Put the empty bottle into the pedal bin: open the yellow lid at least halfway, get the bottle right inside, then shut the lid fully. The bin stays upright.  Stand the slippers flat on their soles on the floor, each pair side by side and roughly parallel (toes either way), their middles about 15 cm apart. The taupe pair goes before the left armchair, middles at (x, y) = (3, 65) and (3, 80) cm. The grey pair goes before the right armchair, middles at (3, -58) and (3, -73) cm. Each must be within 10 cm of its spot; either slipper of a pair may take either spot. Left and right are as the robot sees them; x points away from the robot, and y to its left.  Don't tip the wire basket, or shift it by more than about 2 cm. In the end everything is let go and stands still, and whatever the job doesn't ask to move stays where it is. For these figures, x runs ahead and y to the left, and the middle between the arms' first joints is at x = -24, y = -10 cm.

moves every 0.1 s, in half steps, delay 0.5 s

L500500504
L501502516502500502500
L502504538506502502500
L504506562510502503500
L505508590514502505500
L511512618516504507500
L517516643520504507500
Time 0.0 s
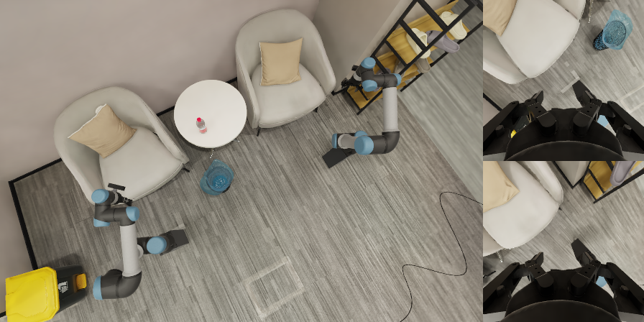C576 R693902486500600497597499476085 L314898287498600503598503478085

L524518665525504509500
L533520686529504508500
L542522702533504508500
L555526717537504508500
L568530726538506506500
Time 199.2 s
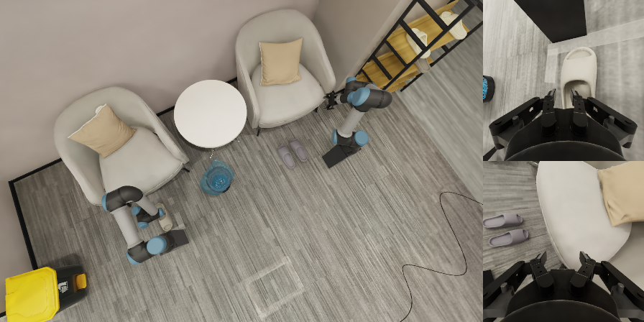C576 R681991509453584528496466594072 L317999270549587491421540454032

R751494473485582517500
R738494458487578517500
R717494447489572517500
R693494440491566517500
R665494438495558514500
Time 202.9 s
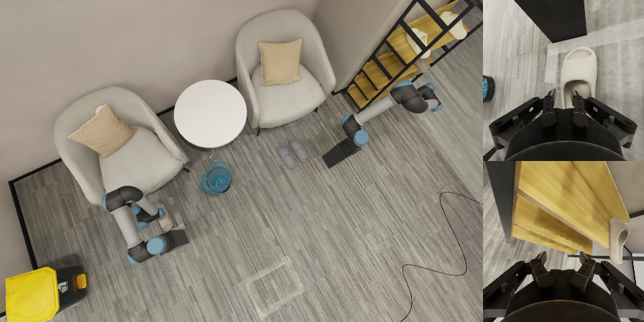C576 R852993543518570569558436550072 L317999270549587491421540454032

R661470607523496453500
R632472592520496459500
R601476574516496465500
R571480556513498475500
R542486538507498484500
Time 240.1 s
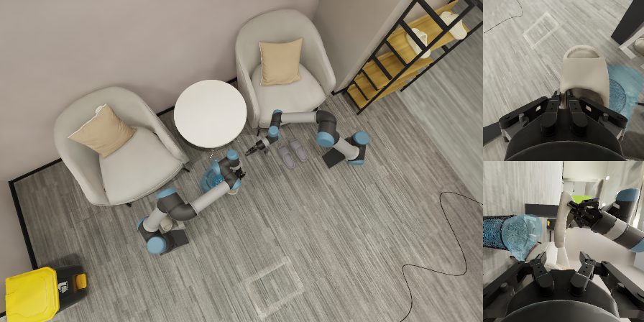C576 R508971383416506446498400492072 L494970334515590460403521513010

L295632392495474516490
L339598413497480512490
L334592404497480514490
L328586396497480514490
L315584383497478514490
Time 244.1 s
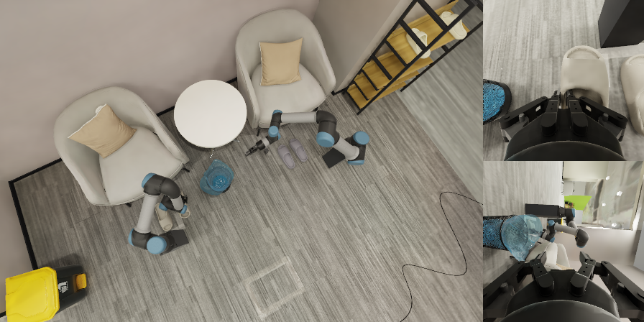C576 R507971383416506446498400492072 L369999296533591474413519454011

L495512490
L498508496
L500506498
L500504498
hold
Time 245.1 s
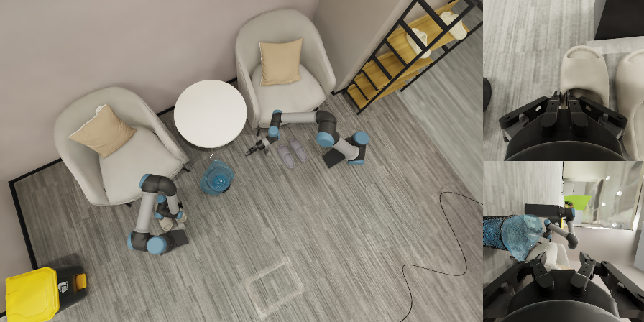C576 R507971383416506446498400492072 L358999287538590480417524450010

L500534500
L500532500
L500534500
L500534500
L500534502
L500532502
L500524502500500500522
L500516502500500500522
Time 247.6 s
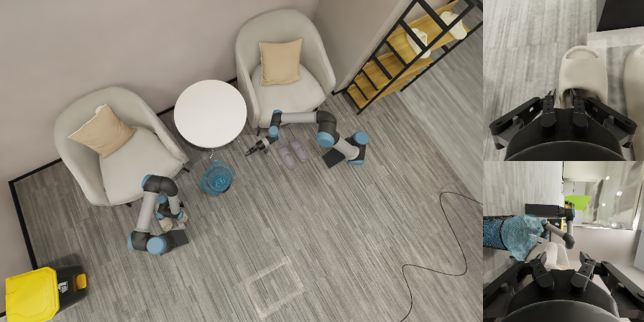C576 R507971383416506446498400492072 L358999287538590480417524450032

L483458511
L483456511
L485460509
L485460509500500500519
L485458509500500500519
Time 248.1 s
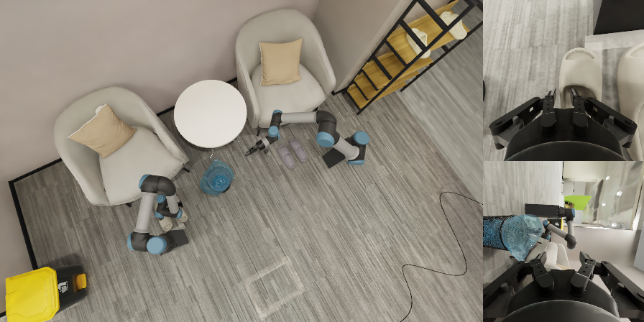C576 R507971383416506446498400492072 L356999288538590480417524450032

L485456509500500500519
L483454511500500500518
L487462509
L487462509500500500517
L487460509500500500517
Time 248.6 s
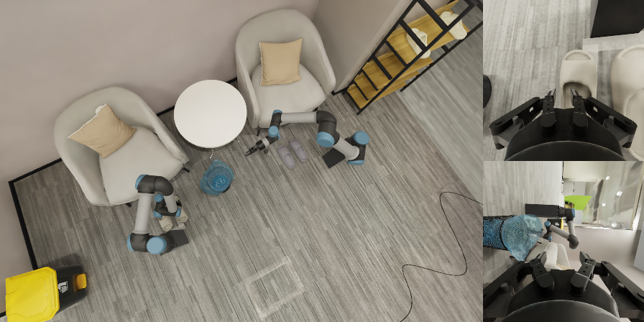C576 R507971383416506446498400492072 L353999289538590480417524450032

L485458509500500502517
L486464507500500502516
L486462507500500502519
L486460507500500500517
L486456507500500500517
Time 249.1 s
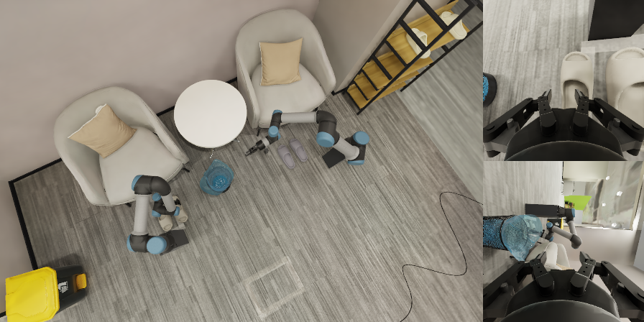C576 R507971383416506446498400492072 L351999290538590480417524450051

L488462507502500500516
L490472505
L494482504
L496490502
L498494502
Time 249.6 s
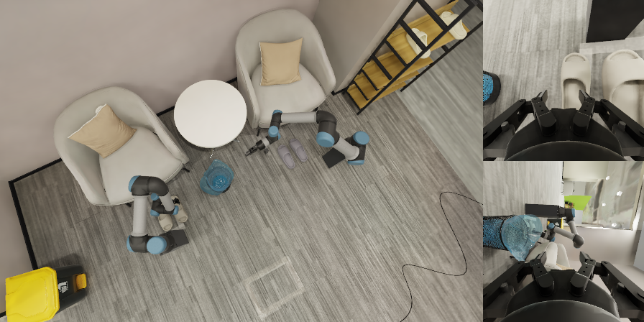C576 R507971383416506446498400492072 L349999291538590480417524449075

L498496502
hold
hold
hold
hold
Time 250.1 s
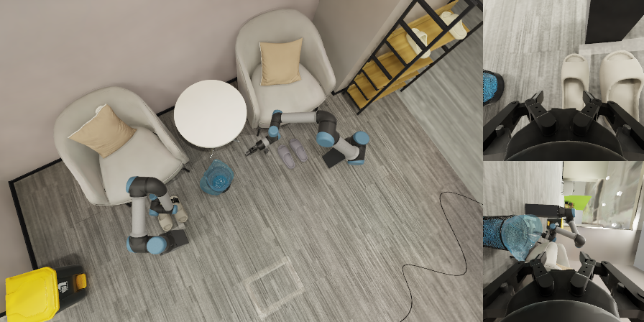C576 R507971383416506446498400492072 L348999292538590480417524450085

hold
hold
hold
hold
hold
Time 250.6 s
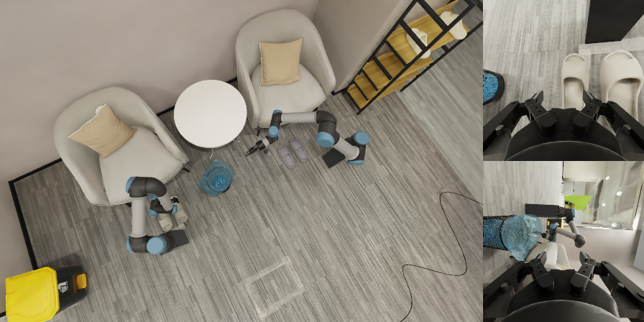C576 R507971383416506446498400492072 L348999292538590481417524450085

hold
hold
hold
hold
hold
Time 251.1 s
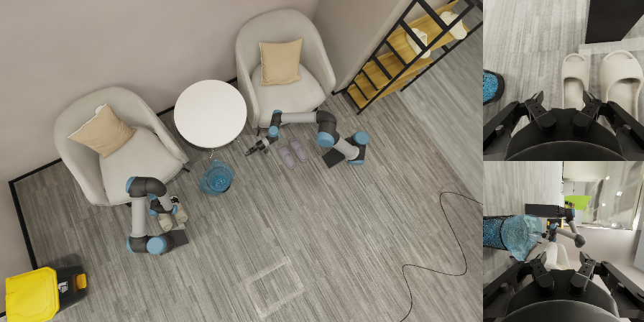C576 R507971383416506446498400492072 L348999292538590480417524450085

hold
hold
hold
hold
hold
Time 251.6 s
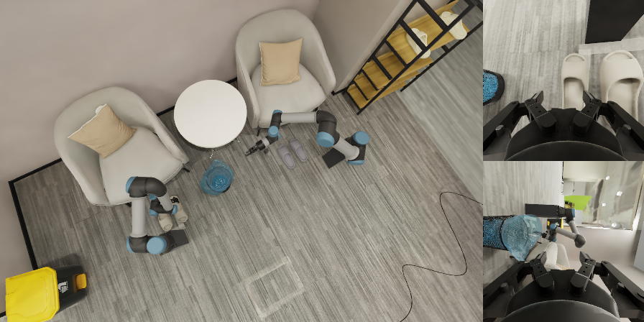C576 R507971383416506446498400492072 L348999292538590480417524450085

done
